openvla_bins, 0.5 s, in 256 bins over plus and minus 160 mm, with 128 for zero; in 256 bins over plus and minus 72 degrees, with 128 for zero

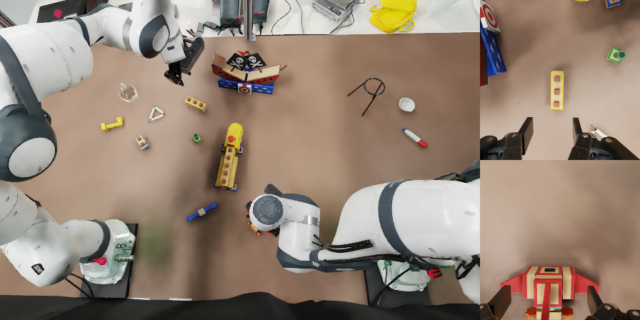R 81 225 874, 5 32 95, 71 66 -26, 87. L -212 -314 892, 4 31 95, -44 86 -26, 50. Camera 946, -4 -32 -95

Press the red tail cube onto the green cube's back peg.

129 130 135 128 128 128 254 128 128 128 128 128 128 146
